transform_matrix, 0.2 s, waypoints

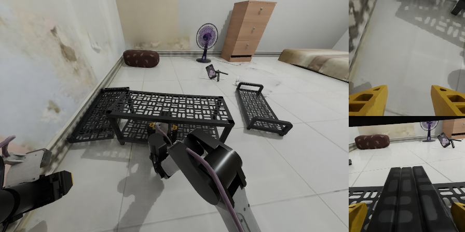R 484 27 114, 99 -13 -1, -13 -99 -5, 93. L 189 330 177, 53 21 -82, 36 -93 0, 47. Camera 59 -2 547, 76 -5 -65, -4 -100 3
right matrix: 0.000 -0.133 0.991 0.484 -0.053 -0.990 -0.132 0.027 0.999 -0.052 -0.007 0.114; gripper: 0.093
left matrix: 0.764 0.364 0.533 0.189 0.300 -0.931 0.206 0.330 0.572 0.002 -0.820 0.177; gripper: 0.047

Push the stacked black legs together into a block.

right matrix: 0.032 -0.122 0.992 0.488 -0.014 -0.992 -0.121 0.023 0.999 -0.010 -0.034 0.093; gripper: 0.094
left matrix: 0.764 0.365 0.533 0.189 0.301 -0.931 0.206 0.330 0.571 0.003 -0.821 0.177; gripper: 0.046
